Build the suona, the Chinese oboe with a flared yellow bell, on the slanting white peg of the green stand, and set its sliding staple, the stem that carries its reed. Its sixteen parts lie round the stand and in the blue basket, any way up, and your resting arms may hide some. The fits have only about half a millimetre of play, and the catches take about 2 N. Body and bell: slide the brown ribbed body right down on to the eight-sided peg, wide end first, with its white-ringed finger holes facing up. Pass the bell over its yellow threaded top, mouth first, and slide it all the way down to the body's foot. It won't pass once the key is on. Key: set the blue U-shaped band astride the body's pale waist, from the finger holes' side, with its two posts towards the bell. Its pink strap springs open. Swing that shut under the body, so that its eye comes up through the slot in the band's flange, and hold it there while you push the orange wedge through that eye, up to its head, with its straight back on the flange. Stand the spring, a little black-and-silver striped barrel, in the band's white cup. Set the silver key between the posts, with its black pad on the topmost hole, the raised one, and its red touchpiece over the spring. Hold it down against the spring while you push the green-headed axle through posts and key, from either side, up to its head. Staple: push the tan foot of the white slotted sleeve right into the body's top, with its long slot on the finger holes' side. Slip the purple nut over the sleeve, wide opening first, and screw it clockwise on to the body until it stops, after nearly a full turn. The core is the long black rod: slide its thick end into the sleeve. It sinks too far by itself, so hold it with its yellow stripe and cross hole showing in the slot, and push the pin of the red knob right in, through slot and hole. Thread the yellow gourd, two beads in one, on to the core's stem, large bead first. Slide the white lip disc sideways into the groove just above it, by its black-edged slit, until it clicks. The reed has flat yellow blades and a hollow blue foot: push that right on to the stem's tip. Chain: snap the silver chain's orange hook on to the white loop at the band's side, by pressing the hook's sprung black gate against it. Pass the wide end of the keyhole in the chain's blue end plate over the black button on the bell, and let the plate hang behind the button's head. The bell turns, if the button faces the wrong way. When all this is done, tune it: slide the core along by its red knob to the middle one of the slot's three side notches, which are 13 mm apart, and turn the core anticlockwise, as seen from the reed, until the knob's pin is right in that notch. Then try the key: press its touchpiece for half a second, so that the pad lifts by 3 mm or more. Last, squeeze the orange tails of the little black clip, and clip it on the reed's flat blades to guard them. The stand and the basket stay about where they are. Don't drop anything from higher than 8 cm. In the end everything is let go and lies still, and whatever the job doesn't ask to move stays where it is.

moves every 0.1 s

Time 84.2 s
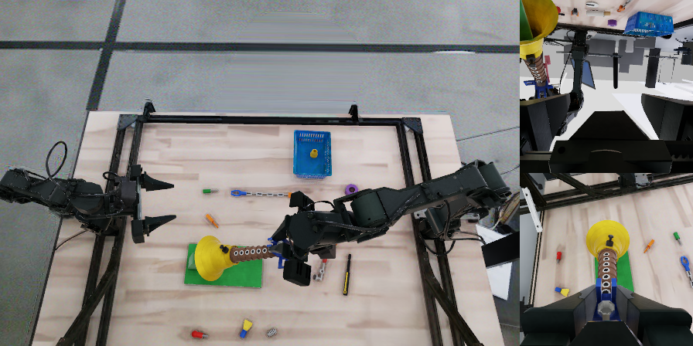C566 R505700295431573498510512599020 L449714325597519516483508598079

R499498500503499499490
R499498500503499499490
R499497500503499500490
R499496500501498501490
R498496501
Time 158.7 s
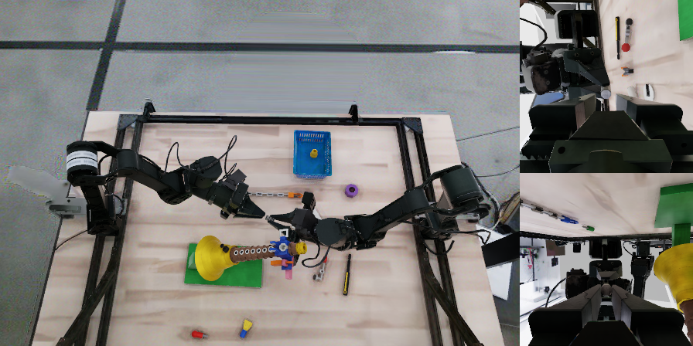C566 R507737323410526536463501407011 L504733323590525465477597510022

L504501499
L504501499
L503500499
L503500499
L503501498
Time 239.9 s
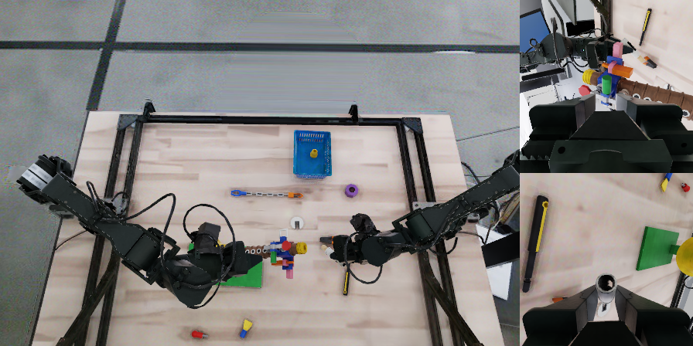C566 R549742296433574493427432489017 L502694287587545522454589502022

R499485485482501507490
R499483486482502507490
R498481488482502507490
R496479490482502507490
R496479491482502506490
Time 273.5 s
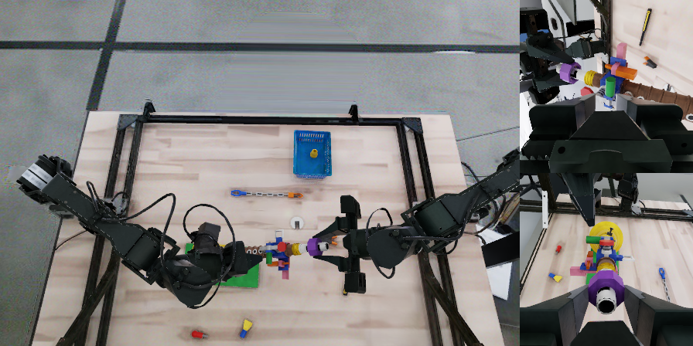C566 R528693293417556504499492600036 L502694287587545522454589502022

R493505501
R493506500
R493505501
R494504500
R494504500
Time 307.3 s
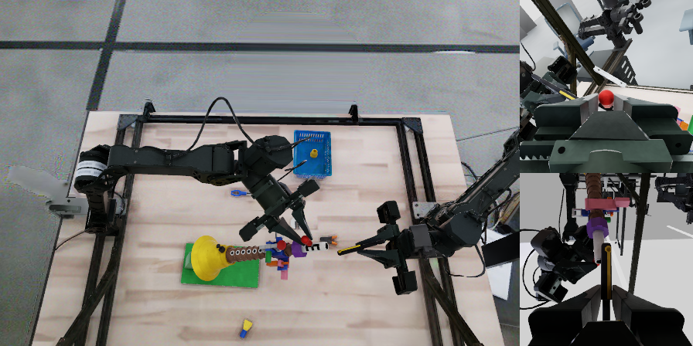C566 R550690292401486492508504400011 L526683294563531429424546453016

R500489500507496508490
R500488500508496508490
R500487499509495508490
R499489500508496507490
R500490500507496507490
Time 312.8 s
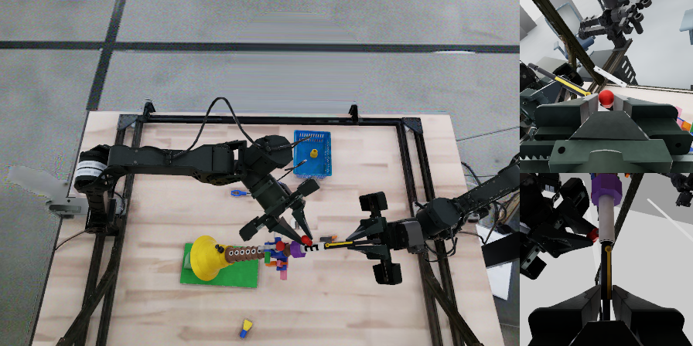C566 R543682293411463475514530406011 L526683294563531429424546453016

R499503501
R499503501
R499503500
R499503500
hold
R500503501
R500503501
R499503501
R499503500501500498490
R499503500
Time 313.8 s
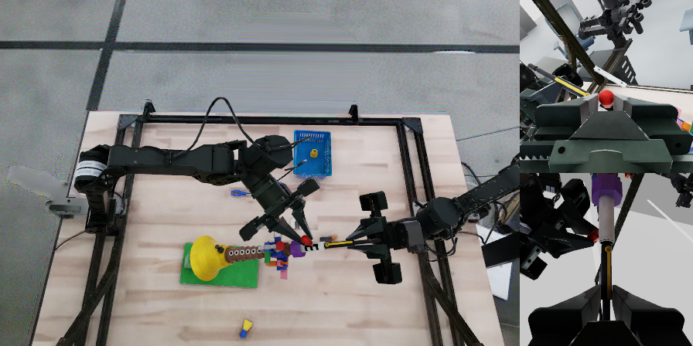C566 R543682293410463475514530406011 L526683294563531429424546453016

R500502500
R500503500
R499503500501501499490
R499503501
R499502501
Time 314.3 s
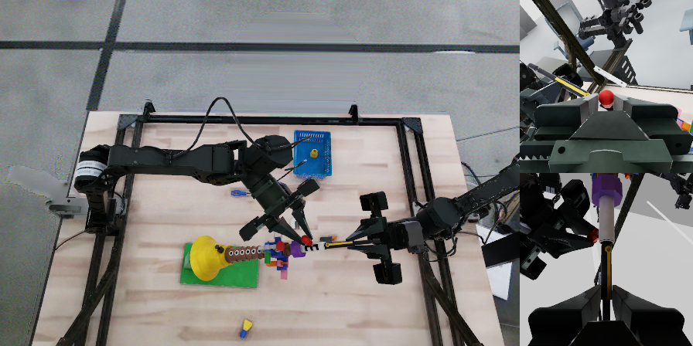C566 R543682293410464475514531406011 L526683294563531429424546453016

R499504500
R498504500
R497504501
R497504501
R497504501
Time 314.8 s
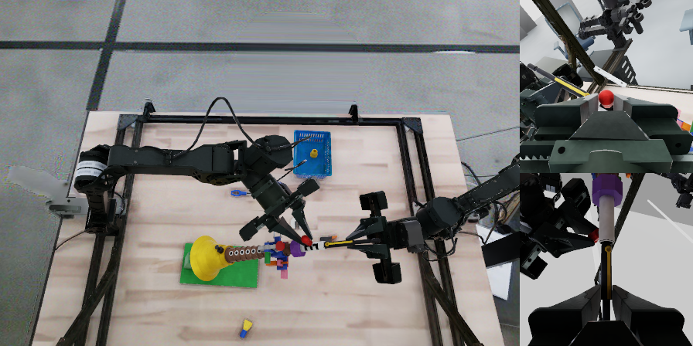C566 R543682293411463475514530406011 L526683294563531429424546453016

R497504501
R498503500
R499502500
R499502501
R499503501
R499503501
R500503500
R499502501
R499502500
R499502500
R499503500
R499503501
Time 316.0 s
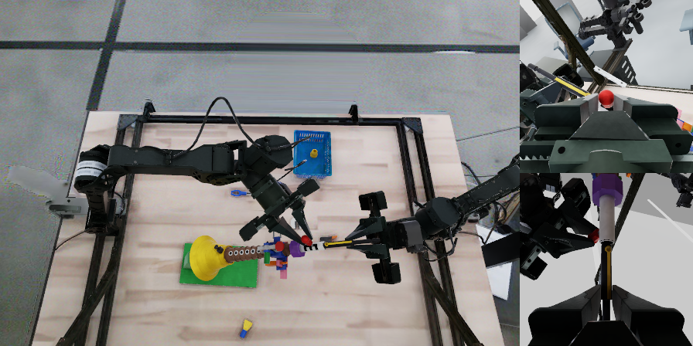C566 R543682293411463475514530406011 L526683294563531429424546453016

R499503501
R500503500
R499503500
R499503500
R499502501
R499502500
R502500500
R504499500
R505499500
R505499500
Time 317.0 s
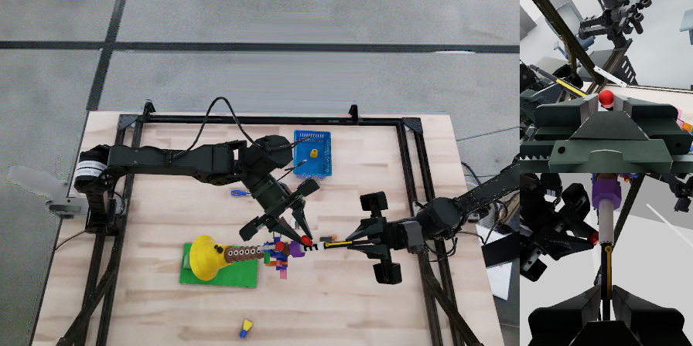C566 R544683293410465475514531406011 L526683294563531429424546453016

R504499500
R500501500
R498502500
R498502500
hold
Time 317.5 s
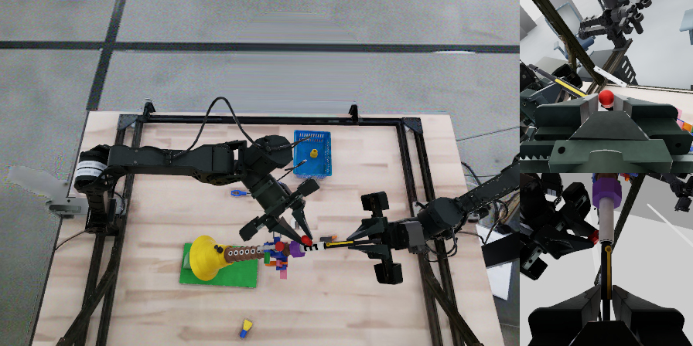C566 R544683293409465476513531406011 L526683294563531429424546453016

hold
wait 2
R500500500501499499490
R499500500
hold
R500500501501499501490
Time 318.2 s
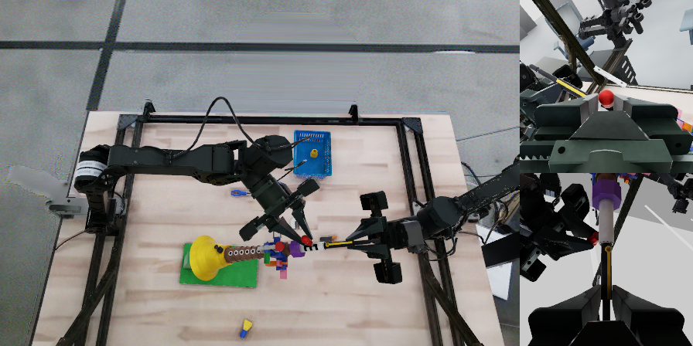C566 R543683293409466474515532406011 L526683294563531429424546453016

hold
hold
R499501500501499499490
R499502500
hold
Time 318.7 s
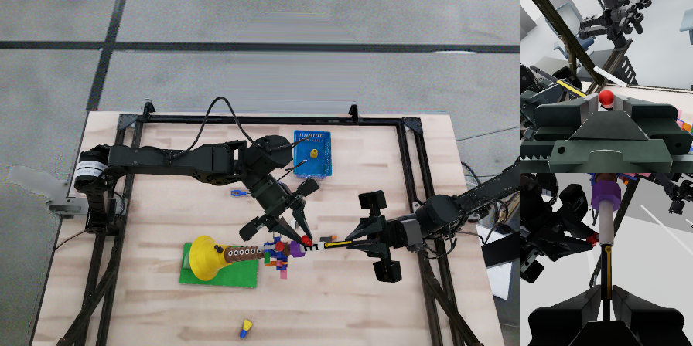C566 R543683293410467472517533407011 L526683294563531429424546453016

R500500500501499500490
R499500500
R499500500
R498501500
R498501500
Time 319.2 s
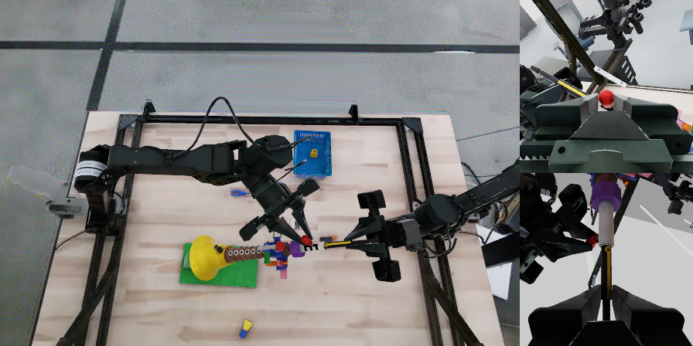C566 R543683293410467471517534408011 L526683294563531429424546453016

R497502501
R497502501
R498501500
hold
hold
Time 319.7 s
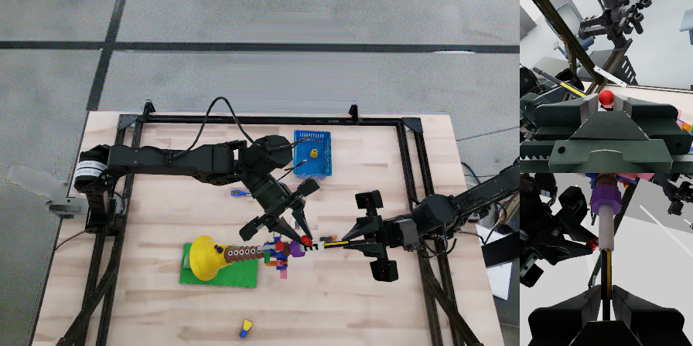C566 R542684293410467471517534408011 L526683294563531429424546453016

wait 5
R497503501
R494506500
R495504501
R496504501
R496504500500500501490
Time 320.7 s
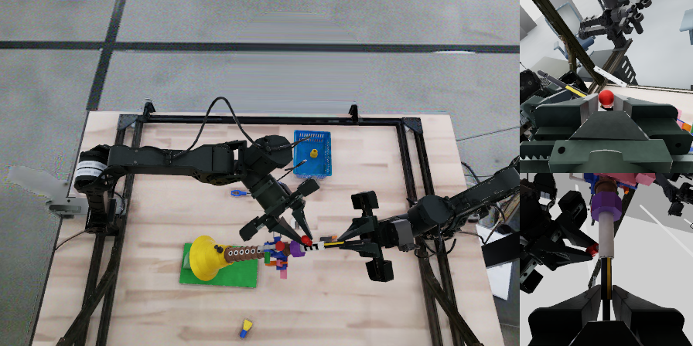C566 R540686293410466471517534408011 L526683294563531429424546453016

R496505500
R496504501
R496504501
R496503501
R497503500
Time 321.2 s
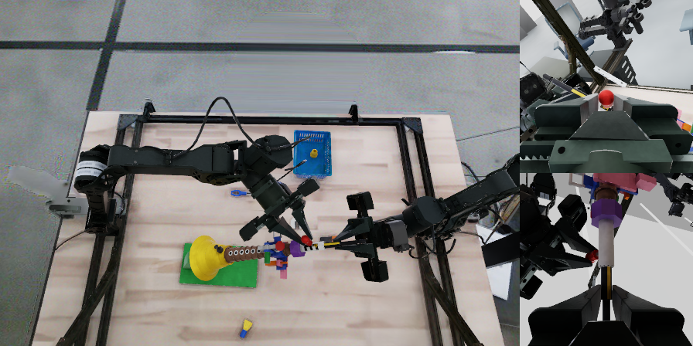C566 R538687294411466471517534408011 L526683294563531429424546453016

R498502500
hold
hold
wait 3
L500500500500500499490
L501501500500500498490
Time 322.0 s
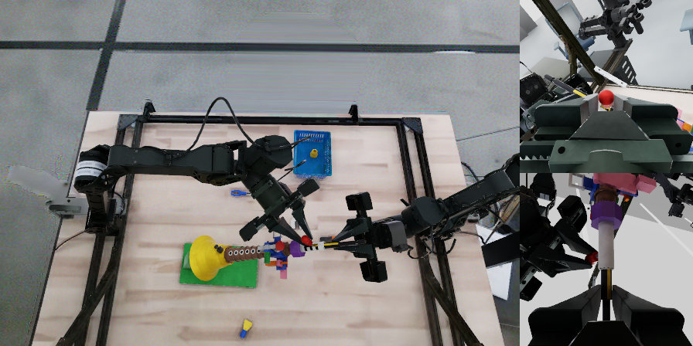C566 R537687293411466471517534408011 L526683294563531429425547453016

L500502500501499498490
L500501501501499498490
L500501501500499498490
L499501500500500498490
L499500500500500497490
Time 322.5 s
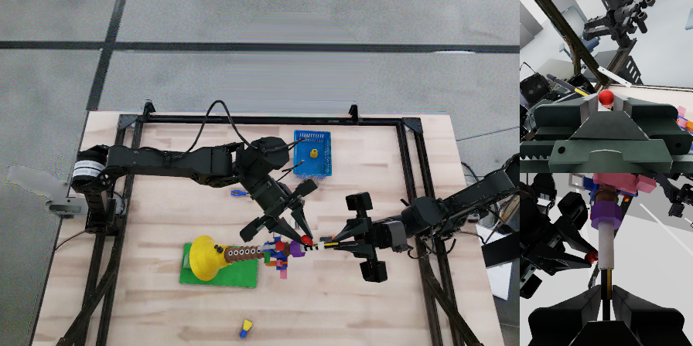C566 R537687293411466471517534408011 L526684294565529430427550453016

L500501501
L500502500500499499490
L501503500
L501502500
hold
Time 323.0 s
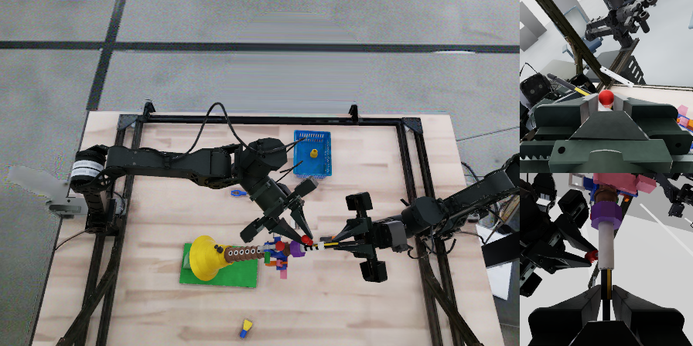C566 R537687293411466471517534408011 L527684294566528431429551452016

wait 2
L500502500500501499490
hold
L500502499
L500502499500501500490
L501503499
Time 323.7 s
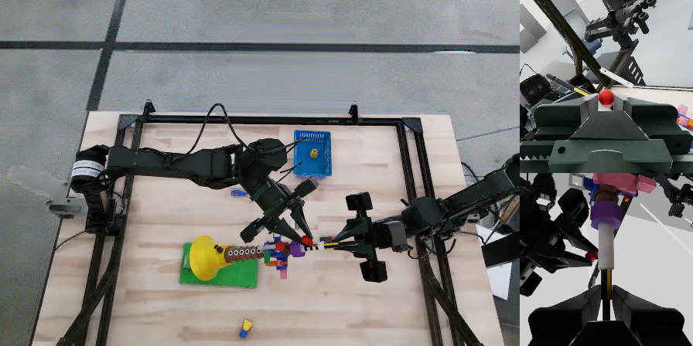C566 R537687294411466471517534408011 L527685294566527430428551453016

L501503499500502500490
L501502499
L501502499
hold
L501502500
L501503500
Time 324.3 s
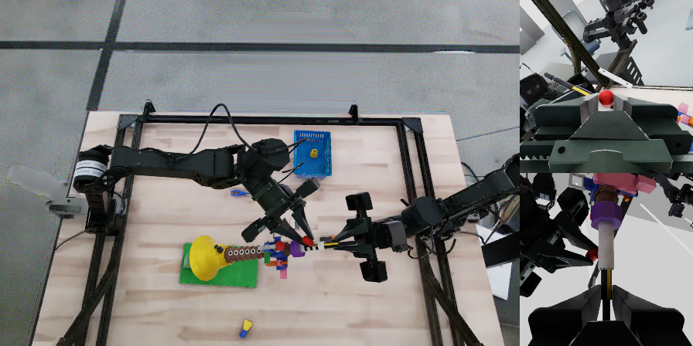C566 R537687294411466471517534408011 L527686294565527429428551454016

L501503499
L501503499
L502503499
L501502500
hold
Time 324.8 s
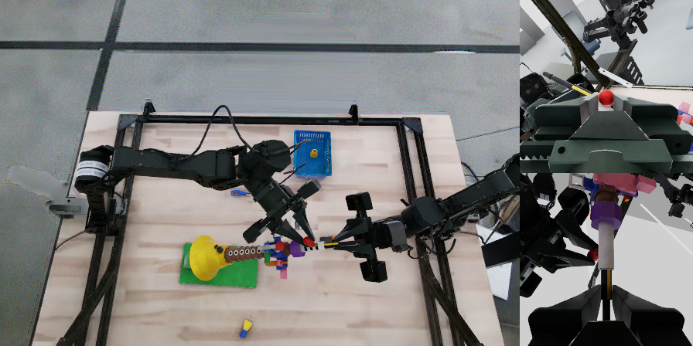C566 R537687294411466471517534408011 L528686294565527429428552454016

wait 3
L501502500
L501503498
L502503499
L502503500
L502503499
L502504499
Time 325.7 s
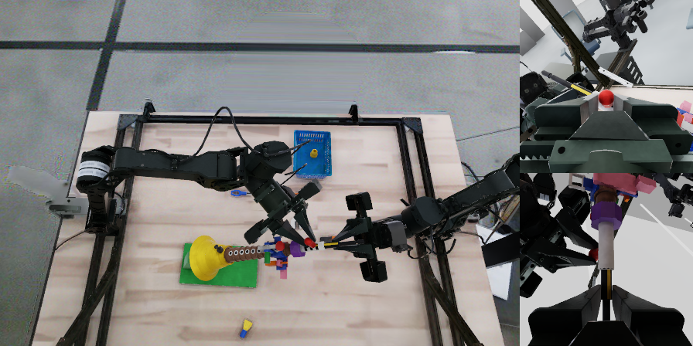C566 R537687294411466471517534408011 L529687294565527429428552454016

L502503500
L501502500
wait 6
L501501500
L502502499
L501502499
L501502500
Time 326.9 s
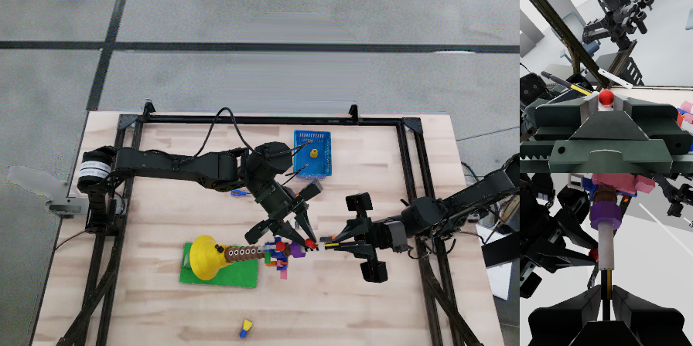C566 R538687293411466470518534408011 L529687293564526428428552454016

hold
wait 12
R500501500499500500514
R500501500499500500512
R500500500500500500510
hold
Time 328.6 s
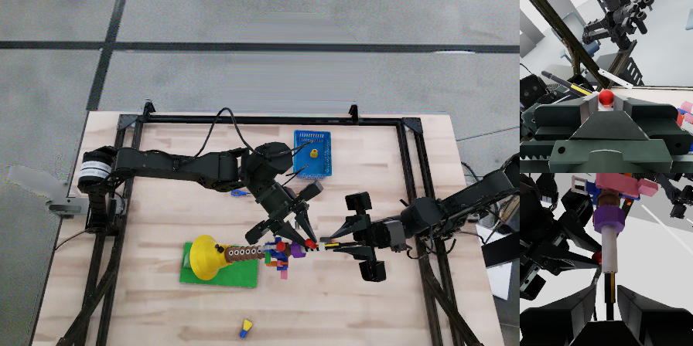C566 R537688294410466472516533407022 L529687293564526428428552454016

R501498498
R501499498
R501499498
hold
R501499499
R501499499
R501499499
R501499498
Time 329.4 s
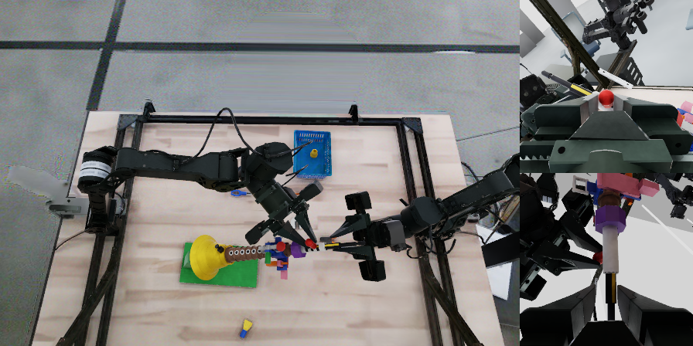C566 R537688294410466472516533407022 L529687293565526428428552454016

R501499498
R501499498
R501499498
R501499498
R501499498
R501499498
R501499498
R501499498 L498500500
R501499499 L497500500
R501499499 L496501501
R501499498 L496502501
R501499498 L496502500
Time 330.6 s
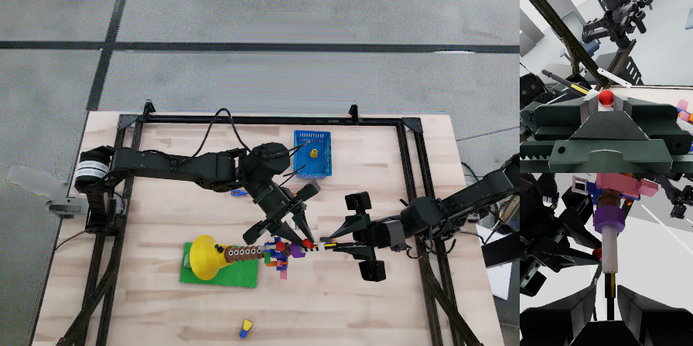C566 R537688294410466472516533407022 L528688293565526428428552454016

R501499498 L497501500
R501499498 L498501500
R501499499 L497501500
R501499499 L496502500
R501499498 L497501500
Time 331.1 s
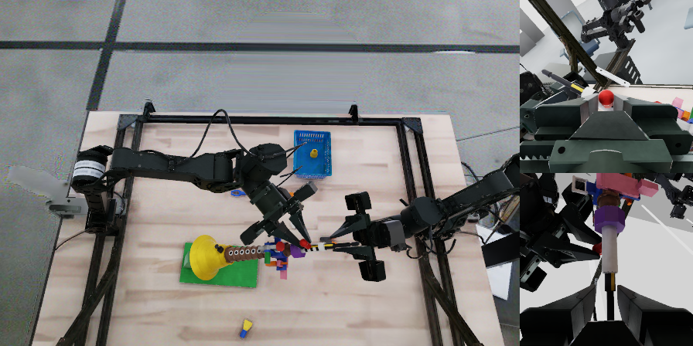C566 R537688294410466472516533407022 L526689293565527429428552454016

R502499498 L498501501
R501499498 L497502501
R501499498 L496502500
R501498499 L497501500
R501499498 L498501499
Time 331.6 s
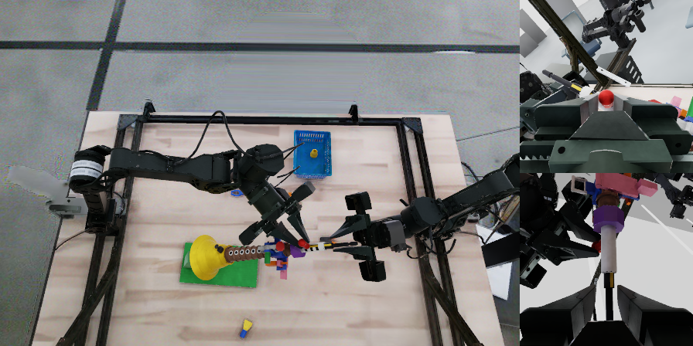C566 R537688294410466472516533407022 L526689294565526429429553454016

R501499498
R501499498
R501499498
R501499499
R501499498
R501499498
R501499498
R501499499
R501499498
R501499498
R501499498
R501499499
R501499498 L499500500500500500514
R501499498 L499501500500500500512
R502498498 L499500500500500500510
R501499499 L499502498
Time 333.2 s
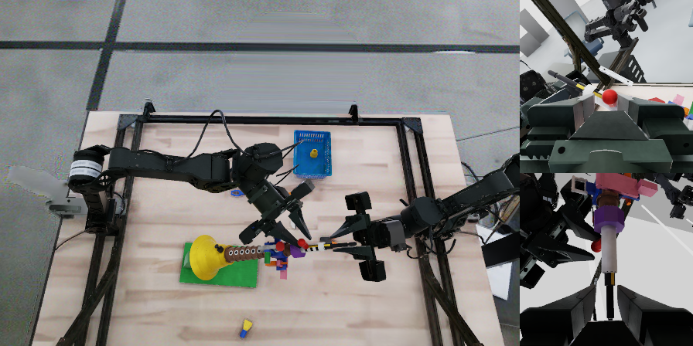C566 R537688294410466472516533407022 L526689295567525430430554453025

R501499499 L499501498
R501499498 L498501498
R501499498 L498501498
R501499498 L499502498
R501499498 L499501498
R501499499 L499501498
R501499499 L499501498
R501499498 L498501498
R501499498 L498501498
R501499498 L499501498
R501499498 L499501498
R501499498 L499501498
R501499498 L499501498
R501499498 L499502498
R501499498 L499501498
R501499498 L496500501
R502498498 L494499503
R501499498 L493500504
R501499499 L493499504
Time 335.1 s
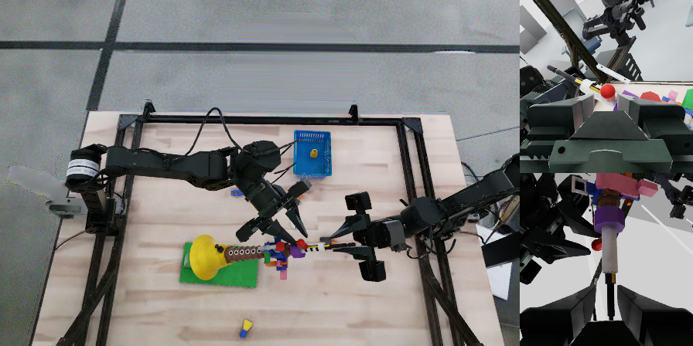C566 R537688294410466472516533407022 L524690296566527430429552453026

R501499498 L494498504
R501499498 L495496504
R501499498 L495494502
R501499498 L496493502
R501499499 L496494503
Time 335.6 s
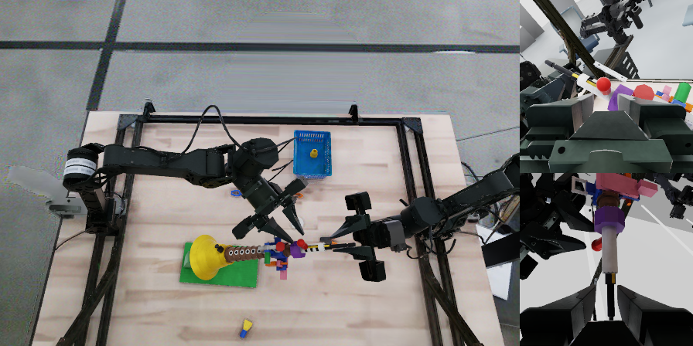C566 R537688294410466472516533407022 L522691297565528430428551453027

R501499499 L496494503
R501499498 L496493502
R502499498 L496493503
R501499498 L496493503
R501498498 L496494503
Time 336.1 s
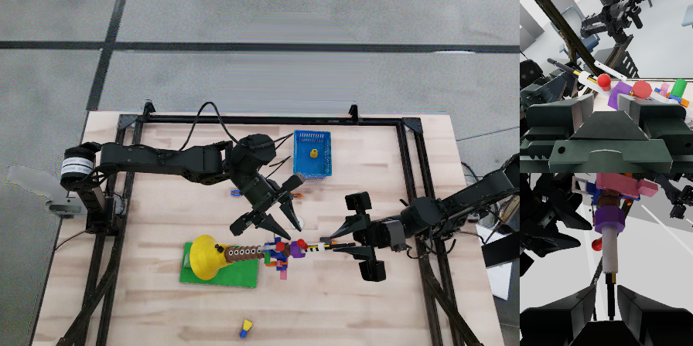C566 R537688294410466472516533407022 L521690299565528430428551453027

R501498498 L496493502
R501499498 L496494502
L496493502
R501499499 L497493503
L497493502
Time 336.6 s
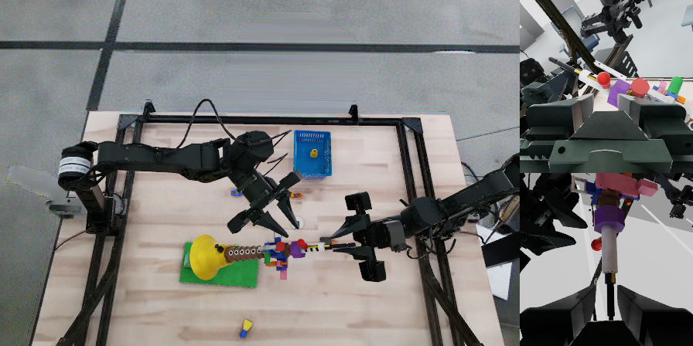C566 R537688294410466472516533407022 L519690301565528429428550453027

R501499499 L497494501
R501499498 L498494500
R501499498 L499495500
R501499498 L499494500
R501499498 L499495500
R501498499 L499495499
R501499499 L499494499
R501499498 L499494499
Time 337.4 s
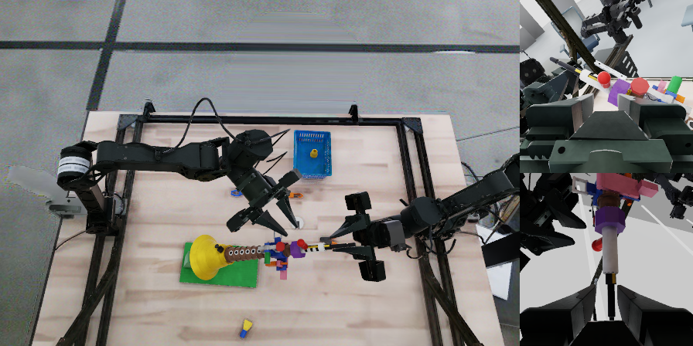C566 R537688294410466472516533407022 L519689301565528429428551453027

R501499498 L499494500
R501499498 L499495500
R502498498 L499495499
R501499499 L499494499
L499494500
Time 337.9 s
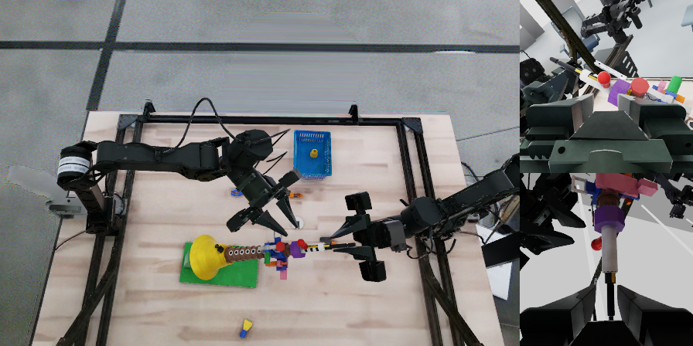C566 R537688294410466472516533407022 L519689301565528429428551453027

R511503502 L499495500
R520507504 L499495499
R523510506500500499500 L499495499
R521509506 L499494499
R511511510500500494500 L499494500
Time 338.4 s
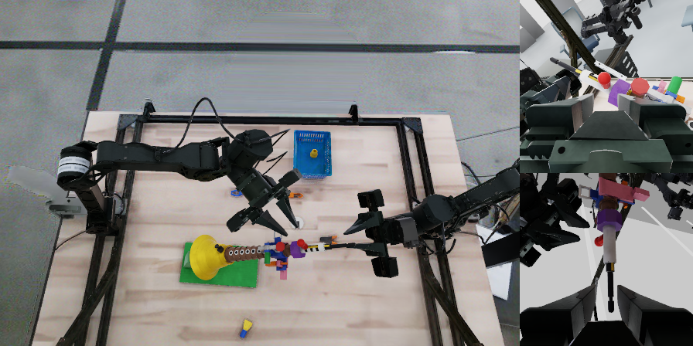C566 R545691297410467473516533407022 L519689301565528429428551453027

R502512514500501490500 L499496499
R496517519501502485500 L499496499
R496519521501503482500 L499496499
R496521523500503481500 L500496500
R496520524500503481500 L500496500
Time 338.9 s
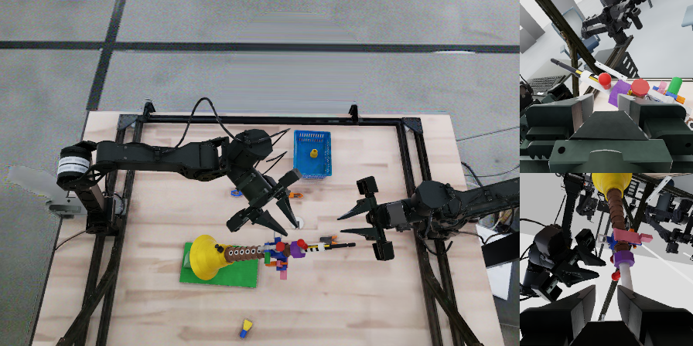C566 R544701309402496479519528406022 L519689301565527429428551453027

R496518525500503482510 L499496500
R496517524500503482510 L499497500
R497517523500503483506 L499498499
R497516523500503483500 L499498499
R497516524500503483500 L499497500
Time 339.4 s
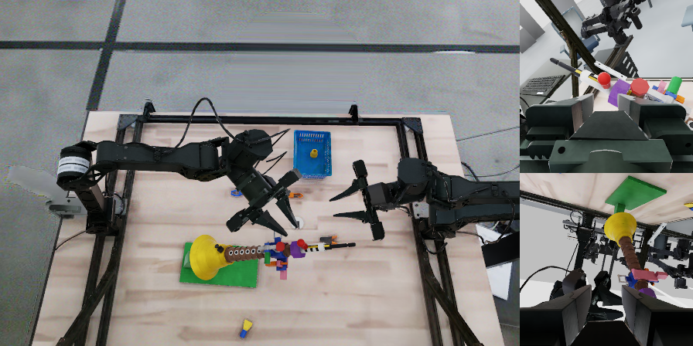C566 R543710322404526486520521404032 L519689301565527429428551453027

R496518525500503482500 L500496500
R496518525500503482500 L500496500
R496518524500503482500 L499496499
R496518524500503482500 L499496500
R496518525499504482500 L499497500
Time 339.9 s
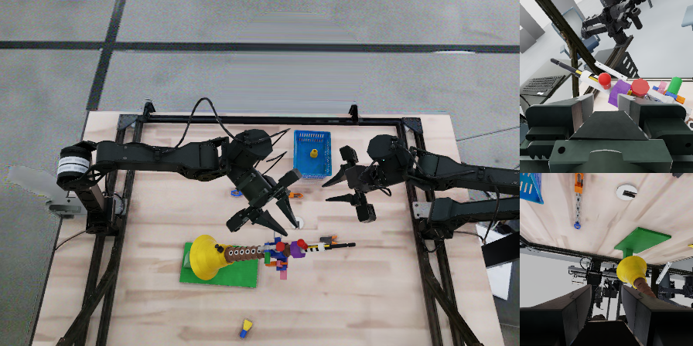C566 R542720335417555492519514403032 L519689301565527429428551453027

R496519525499504481500 L500496500
R496518525500504481500 L500496499
R496518525500503482500 L499496500
R496518525500503482500 L499497500
R496518525500504482500 L499498500
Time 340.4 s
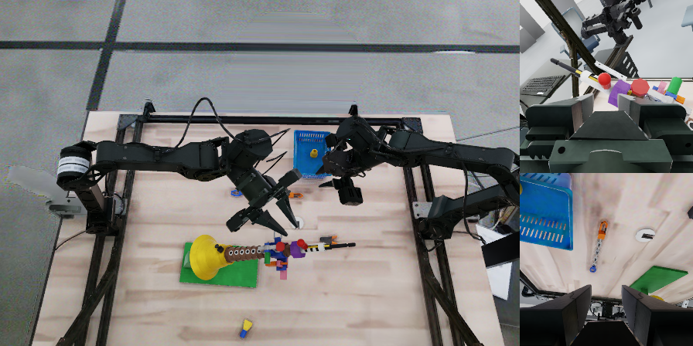C566 R541730348439580497516508402032 L519689301565527429428551453027

R496518525500504482500 L499496499
R496518525500504482500 L499496499
R496517525499504482500 L500496500
R496517525499504482500 L500496500
R496517525500503482500 L499496500
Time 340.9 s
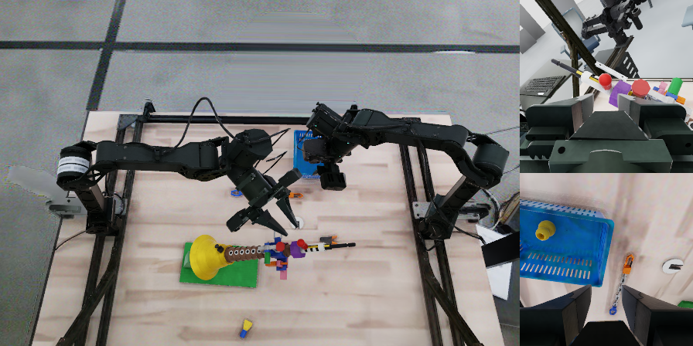C566 R540739361468595500510503401032 L519689301565527429428551453027

R498511515500502489500 L499497500
R497509513500502491500 L499498500
R496509514500502490500 L499496499
R497510515500502489500 L499496499
R498506508500501494500 L500496500
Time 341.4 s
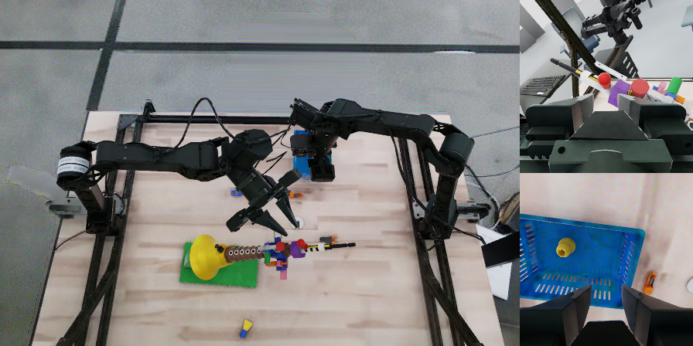C566 R539744368486599501508502400032 L519689301565527429428551453027

R497504506499501496500 L500496500
R497504507499501495500 L499496500
R498505507500501495500 L499497500
R498504506500501496500 L499497499
R498503504500501497500 L499496499
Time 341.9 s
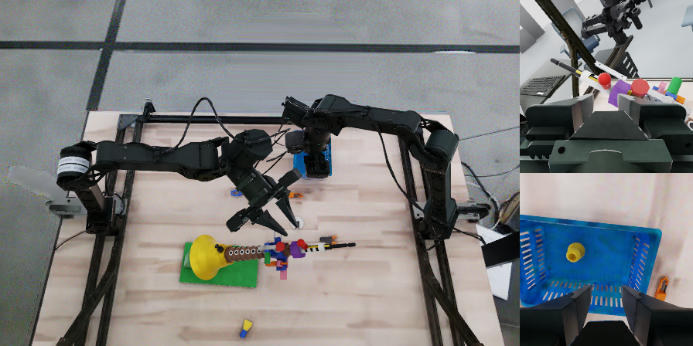C566 R539747372494600501506502400032 L519689301565527429428551453027

R498502503500501497500 L500496500
R499502503499500497500 L500496500
R498502503500500498500 L499496500
R498502503500500498500 L499497500
R498502502 L499498499
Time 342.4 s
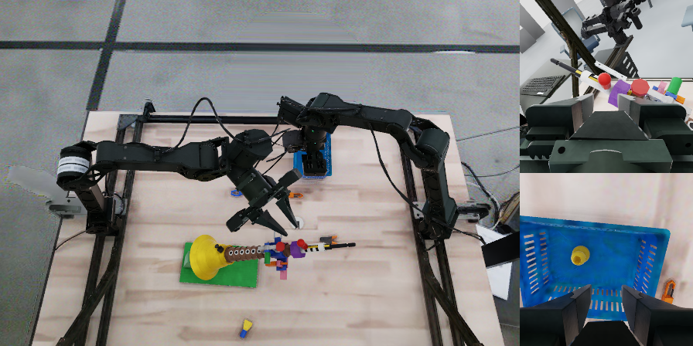C566 R539748374500600501505501400032 L519689301565527429428551453027

L499496499
L499497500
R498499498 L500496500
R498499498 L500496500
L499496500
L499497499
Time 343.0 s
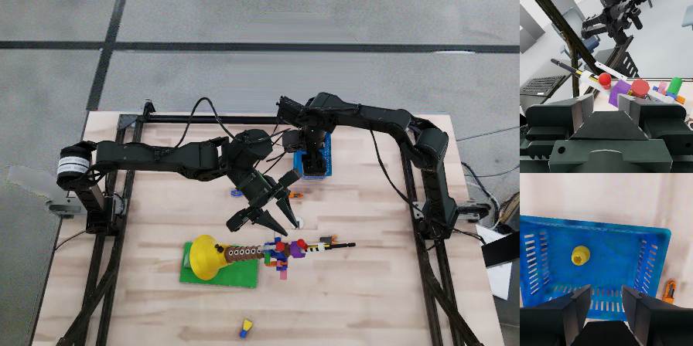C566 R539748374501600501505501400032 L519689301565527429428551453027

L499497499
L500496500
L500496500
L499496500
L499497500
L499498500
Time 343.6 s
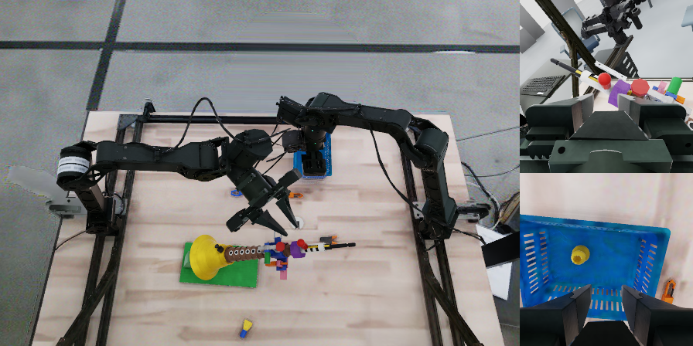C566 R538748374500600501505501400032 L519689301565527429428551453027

L499496499
L499496499
R508504513500501500500 L499496499
R514507523500502500500 L500496500
R514507522 L500496500
R509512514 L499498500
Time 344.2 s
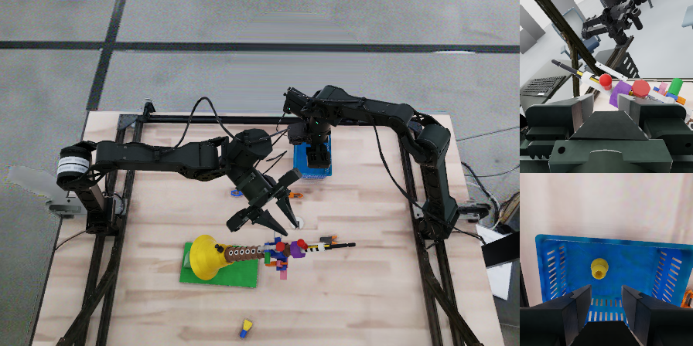C566 R542750381500600501503501400032 L519688301565527429428551453027

R506516509500501499500
R505515508
R503513504 L500497499
R502512501 L500498499
R501510501 L500498500
